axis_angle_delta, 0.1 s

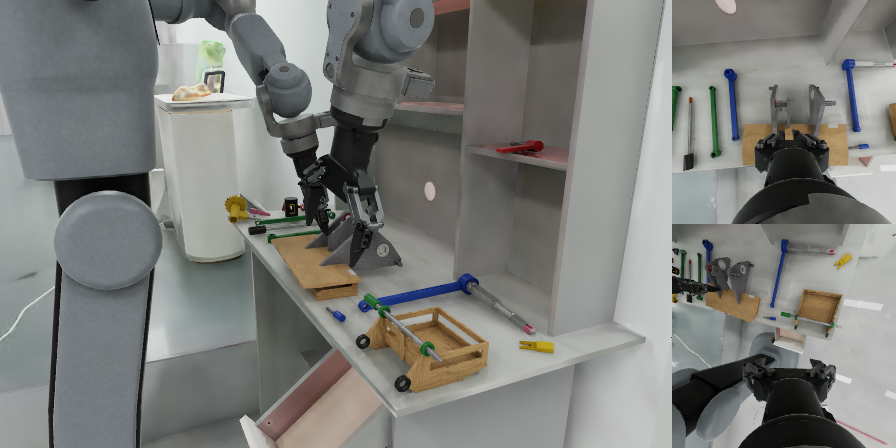R 271 -288 191, -10 27 -96, 20 -94 -29, 102. L 415 83 91, 26 -2 -97, -8 -100 0, 18. Camera 25 -881 410, 38 88 -28, 92 -40 0

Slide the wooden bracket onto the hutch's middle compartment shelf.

right position: 0.0 0.0 0.0
left position: 0.4 -0.1 -0.5; rotation: -0.46 -0.69 0.56 0.4; gripper: 1.7
